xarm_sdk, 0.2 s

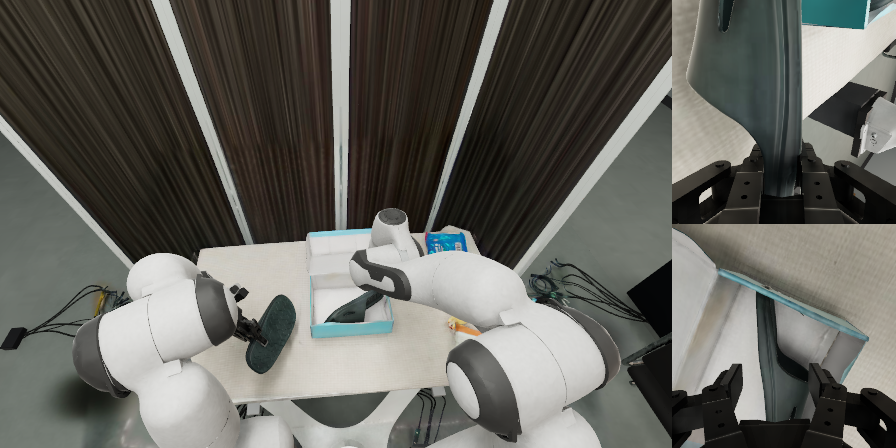R 485 -76 197, 3 4 -100, -87 -50 -4, 51. L 311 290 117, -35 -67 -66, -7 -68 73, 17. Camera -57 22 1117, 65 3 -76, 3 -100 -2
right.set_servo_cartesian([485.1, -75.8, 197.4, -177.5, 1.5, -59.9])
right.set_gripper_position(511)
left.set_servo_cartesian([310.8, 290.2, 117.4, 132.0, 11.1, -17.6])
left.set_gripper_position(170)

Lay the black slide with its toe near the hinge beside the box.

right.set_servo_cartesian([488.1, -70.0, 188.7, -177.4, 0.9, -58.5])
left.set_servo_cartesian([313.9, 290.5, 105.6, 131.3, 10.5, -17.6])
left.set_gripper_position(4)
